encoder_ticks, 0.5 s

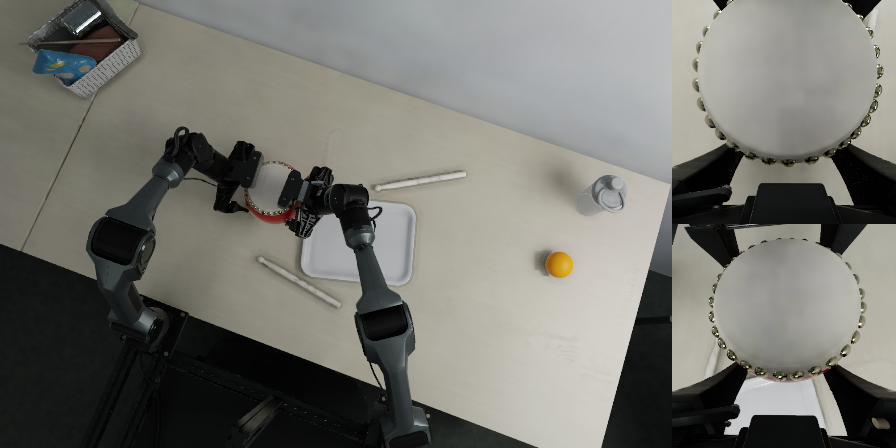R joints 28 133 -112 31 60 -67, 375 88 87, -3 51 -86, 100 1 -3, 100. L joints 1 112 -72 -34 59 105, 368 211 81, 4 -45 -89, -99 -11 1, 100. Camera 120 -106 1387, 18 8 -98, 37 -93 0
2372,3564,774,2398,2726,1287,100,2058,3327,1230,1664,2715,3239,100

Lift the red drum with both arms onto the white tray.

2335,3478,889,2424,2712,1233,100,1971,3312,1198,1668,2724,3152,100
